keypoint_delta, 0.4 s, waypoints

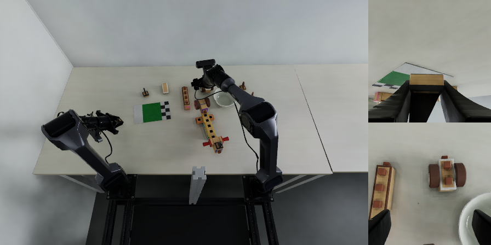R 107 783 654, -6 87 49, 99 -2 17, 86. L -341 870 487, 51 72 47, -69 1 72, 31. Camera 934, 0 88 48, 100 0 0

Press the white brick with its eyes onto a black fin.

R531567579489509468495514483 L500500500521499478479500522
